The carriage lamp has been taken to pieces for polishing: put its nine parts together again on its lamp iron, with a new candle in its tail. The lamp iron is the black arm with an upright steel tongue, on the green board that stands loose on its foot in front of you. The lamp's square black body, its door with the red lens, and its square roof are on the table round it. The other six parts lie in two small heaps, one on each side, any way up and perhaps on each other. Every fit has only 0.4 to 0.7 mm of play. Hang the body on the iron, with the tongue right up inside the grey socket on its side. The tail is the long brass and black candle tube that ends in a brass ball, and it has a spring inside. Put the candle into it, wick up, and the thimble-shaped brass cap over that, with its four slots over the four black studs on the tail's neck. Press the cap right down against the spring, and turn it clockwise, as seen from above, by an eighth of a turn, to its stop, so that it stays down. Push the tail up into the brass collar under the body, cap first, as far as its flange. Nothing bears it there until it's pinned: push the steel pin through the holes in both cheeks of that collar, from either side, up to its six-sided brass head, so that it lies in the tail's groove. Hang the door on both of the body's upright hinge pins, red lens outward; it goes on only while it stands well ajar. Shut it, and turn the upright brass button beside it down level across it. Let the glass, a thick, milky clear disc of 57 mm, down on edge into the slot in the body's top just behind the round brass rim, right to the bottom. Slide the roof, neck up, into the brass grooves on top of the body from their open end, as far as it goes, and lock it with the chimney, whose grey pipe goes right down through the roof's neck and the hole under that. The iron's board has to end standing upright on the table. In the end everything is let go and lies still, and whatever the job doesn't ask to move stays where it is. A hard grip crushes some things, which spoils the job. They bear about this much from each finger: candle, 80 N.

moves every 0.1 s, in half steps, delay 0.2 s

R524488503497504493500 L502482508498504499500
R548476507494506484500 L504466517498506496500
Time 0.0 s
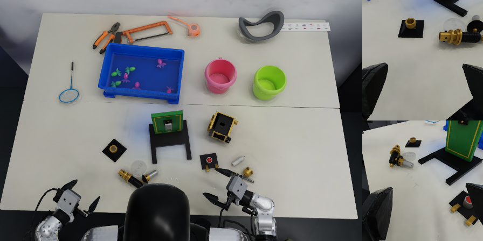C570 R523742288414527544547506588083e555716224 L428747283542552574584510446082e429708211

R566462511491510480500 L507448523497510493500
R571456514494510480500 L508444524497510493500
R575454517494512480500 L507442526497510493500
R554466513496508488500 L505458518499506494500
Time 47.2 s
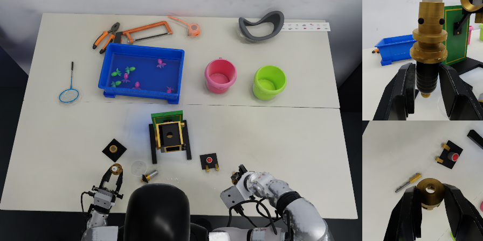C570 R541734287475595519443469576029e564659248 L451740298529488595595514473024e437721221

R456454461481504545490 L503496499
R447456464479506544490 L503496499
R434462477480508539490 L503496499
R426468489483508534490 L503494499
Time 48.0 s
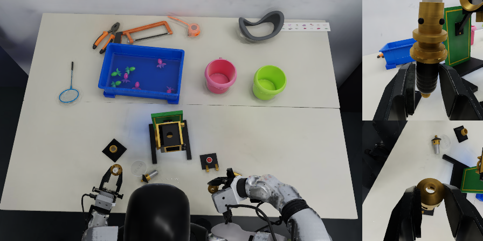C570 R520719280434575508462458583029e565660243 L451740298528485595595518475024e438722221

R447490509491506511490
R449492510492508509490
R439494514491508511490
R422494515489508514490
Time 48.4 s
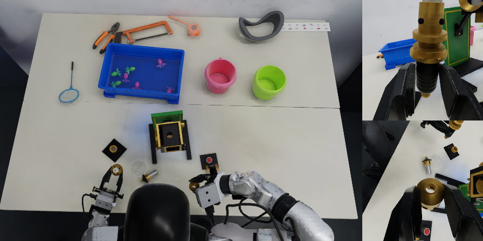C570 R507717281426567505469459586029e569669248 L451740298528485595595518475024e438722221

R455500512491508504490
R458504511489508502490
R444500514489510507490
R423496513487508513490
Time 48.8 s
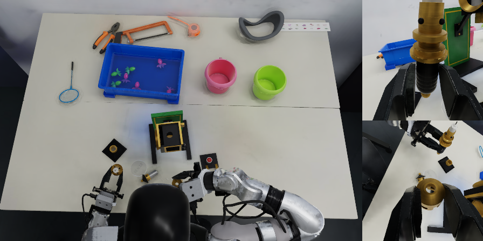C570 R495716283421562504474461588029e570682258 L451740298528485595595518475024e438722221

R457508508488508504490
R458508511490508505490
R444502517490510508490e454522554
R422494515490506512490e437528566
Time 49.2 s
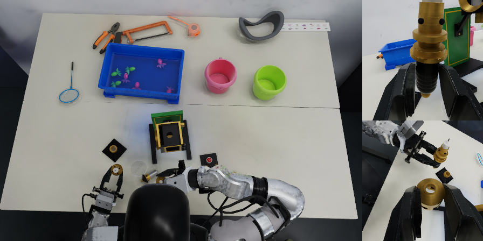C570 R484715284417556503479465591029e564691270 L451740298528484595595518475024e438722221

R453502515491508506490
R451504514490508508490
R439498518491508511490
R422492515490504512490
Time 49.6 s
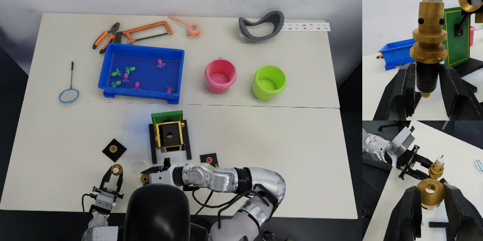C570 R473715286414551502484469594029e555696278 L451740298528484595595518475024e438722221

R450496518493506507490
R459496517496506507490
R458494514497506508490
R455492512496504510490
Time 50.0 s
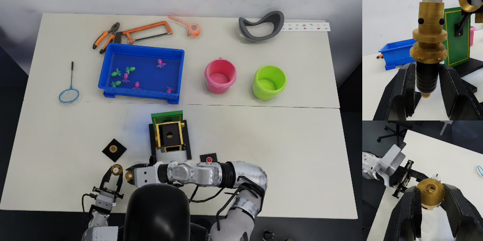C570 R462715288411546502488473596029e546700283 L451740298528484595595518475024e438722221

R463492514497504508490
R470490514500504507490
R476488508501502506490
R483492508501502506490
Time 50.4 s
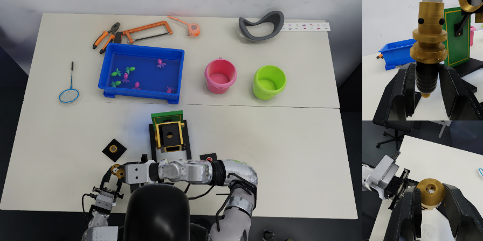C570 R456715289410543502491477597029e540702285 L451740298528484595595518475024e438722221

R486498508
R483500508503502507490
R484502506
R484500506
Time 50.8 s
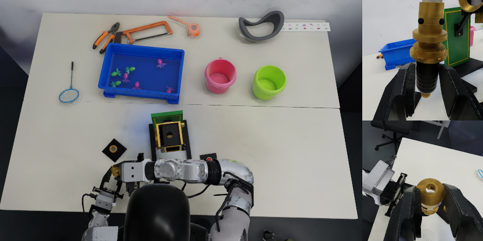C570 R453716290409542503492477597029e538703285 L451740298528484595595518475024e438722221

R488496504
R492494502
R494490501
R494490501
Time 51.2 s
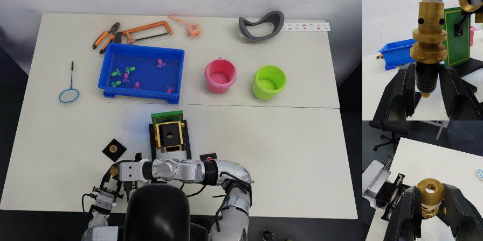C570 R452718291409541503493477597029e537704285 L451740298528484595595518475024e438722221

R496490500
R496488500
R496490500
R497490501
R497494501
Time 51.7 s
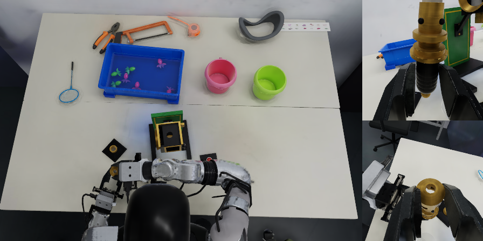C570 R451718291409541503493477597029e536705285 L451740298528484595595518475024e438722221

R500496500
hold
hold
hold
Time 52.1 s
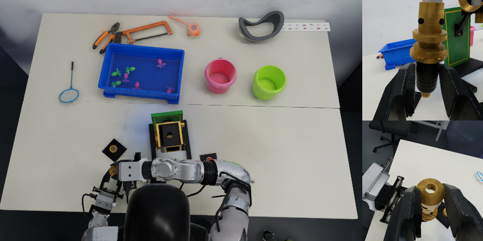C570 R451717291408540503493476597029e536705285 L451740298528484595595518475024e438722221

hold
R500512504498500499490
R498524506498498496490
R497524508
R500528504497500493490
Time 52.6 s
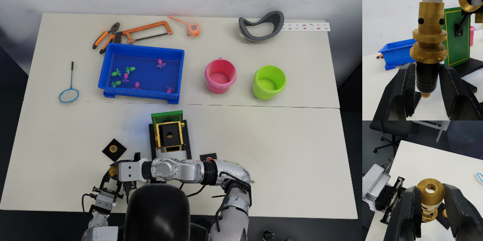C570 R451717291408540503493476597029e536705285 L451740298528484595595518475024e438722221

R500526504
R500526504
R501520503
R500514500
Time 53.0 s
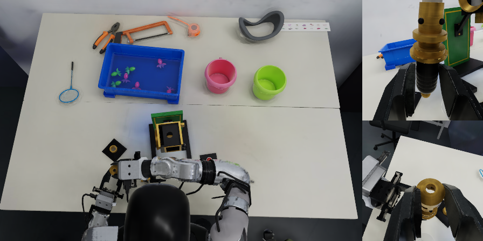C570 R451720293409542503492477597029e536705285 L451740298528484595595518475024e438722221

R501510498
R501508498
R501506498
R501506498
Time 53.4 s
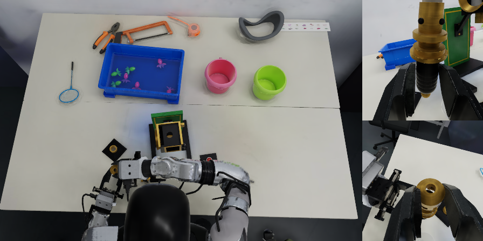C570 R451722293409542503492477597029e536706284 L451740298528484595595518475024e438722221

R501506498
R500510500
R499510502
R497510501
R497510501
R499510502
R499510502
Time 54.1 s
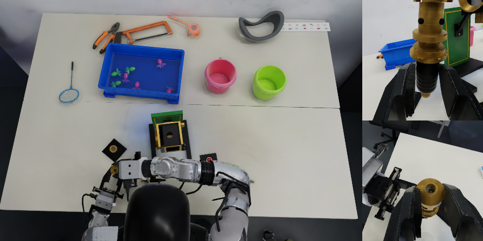C570 R450723293409542502492477597029e536706284 L451740298528484595595518475024e438722221

R499506502
R500504500
hold
hold
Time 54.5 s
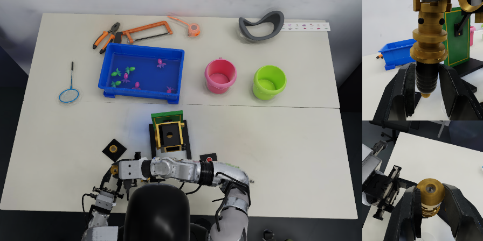C570 R450725293409542502492477597029e536707284 L451740298528485595595518475024e438722221

R499508502
R498514503
R497518505502500501490
R498516503
R498516503
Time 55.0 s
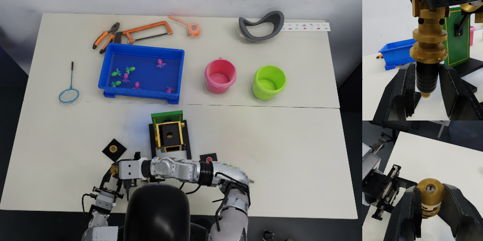C570 R450726293409542502492477597029e536707283 L451740298528484595595518475024e438722221

R498516503
R501514503
R502508501
R500506500
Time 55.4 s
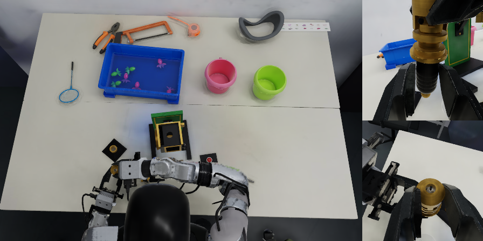C570 R450728294409541503492476597029e535708283 L451740298528485595595518475024e438722221

R502506501
R502504501
R503504499
R503504499
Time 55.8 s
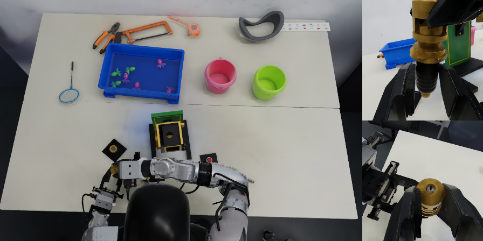C570 R449728294409541502492476597029e535709283 L451740298528485595595518475024e438722221

R502504501
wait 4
R500502500498508503490
R499502502497516505490
R500502504496528507490
R500500504496532507490 L500494500
R500500504495536508490 L503494499
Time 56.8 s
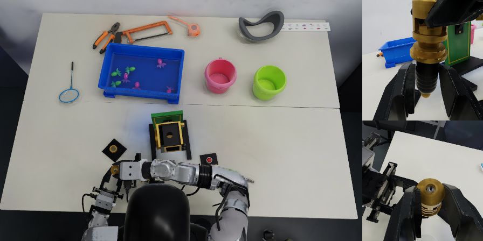C570 R449729294408539508499477597029e535711281 L451741298528486595595518475024e438722221

R501500506495536508490 L503496499
R501498506495536508490 L503494499
R502500504496536507490 L503494499
R502500504496536507490 L503496499
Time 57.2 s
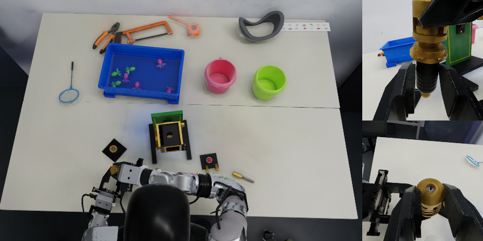C570 R449729295410534526520481596029e534716277 L450741298527486595595518476024e438722221

R504502505496536507490 L503496499
R503502502496536507490
R503502502496536507490
R503504502497536505490
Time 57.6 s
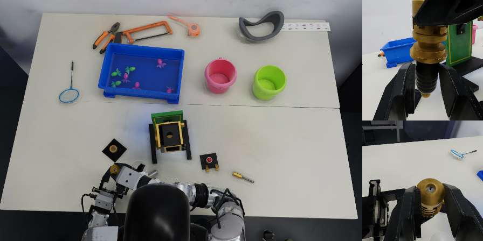C570 R449729295416531545542486590029e531721271 L450740298527486595595518476024e438722221

R503504502497534505490
R503506502498530503490
R504506500499524502490
R503506499500514500490
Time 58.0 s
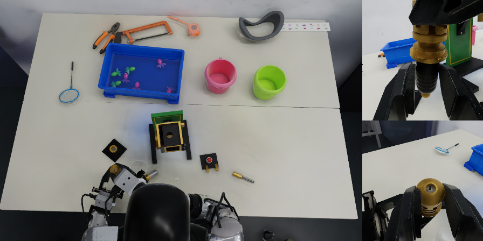C570 R450728295426529561561492579029e526726265 L450740298527485595595518476024e438722221

R503504499501506498490
R501504498
R501504498
R501504498
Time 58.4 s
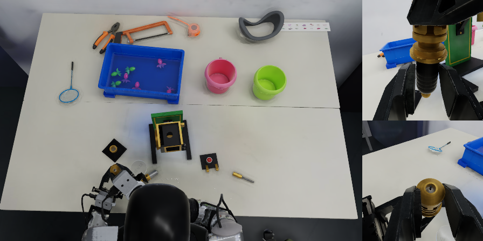C570 R450728295430528566567493574029e524727262 L450740298527485595595518475025e438722222

R501506498
R501506498
R501504498
R501504498
R501506498
R501506498
R501506498
R501506498
R500502500500500500516 L482490505508502495490
R500500500500500500516 L464478513515502488490
R499500497500498500513 L438472523519500481490
R494488494501498506500 L410498533505492477490
R493488493501498506500 L415496529505492477490
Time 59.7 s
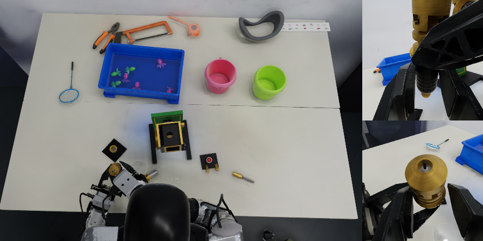C570 R451730296432530567568491573043e524727262 L450734299533472590594518471024e436723225

R493466493501498506500 L431518546487488475490
R494446491 L448534564472486473490
R518440490494496498500 L478556572456486477490
R544448490489496491500 L502566565447486483490
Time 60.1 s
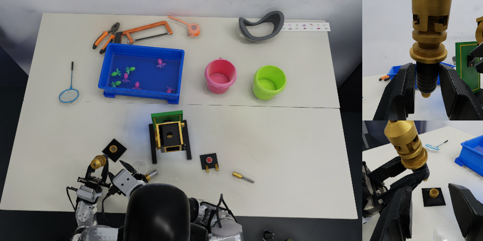C570 R451728296432529567568490573044e523726262 L440730304528462588596506472024e431723234

R566474490486494484500 L517566551448488493490
R574496488484492480500 L524562541452490501490e500500493
R580512486483492478500 L521558534456490503490e505502496
R550508489490492486500 L507544523469492504490
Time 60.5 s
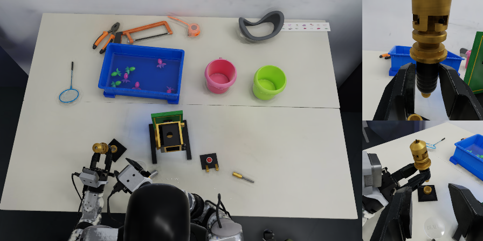C570 R459721296434538565567491574044e521726263 L442736314518480596597489479024e430723235

R547508485490490486509 L509544523469492504490
R560510488486492484509 L516548524466490505490
R570516483480490480505 L527554529462490504490
R544510483482494491500 L519544519471494505490
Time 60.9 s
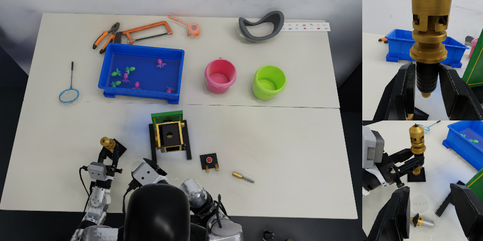C570 R471722296438549561565487575050e524725264 L446741318514494599598486485024e431723235

R540510478481494493500 L527546517470496507490
R547512478479492489500e624386543 L543548518467498507490
R572516487478494482500e638346536 L560554521462500507490
R534510479479496496500 L538544515471500508490
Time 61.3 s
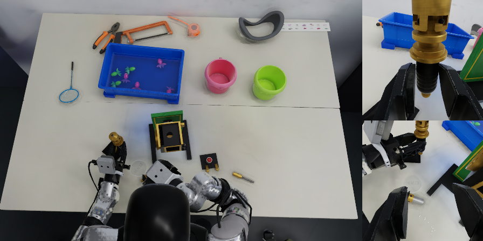C570 R482725295443561556561485578052e541716272 L452745322512508599598484490024e432724237

R533514478477496495500 L542540505481504512490
R545514486480496490500 L554536501487506513490
R571518496481500481500 L574536499489510514490
R542516489483498489500 L548534499489506514490
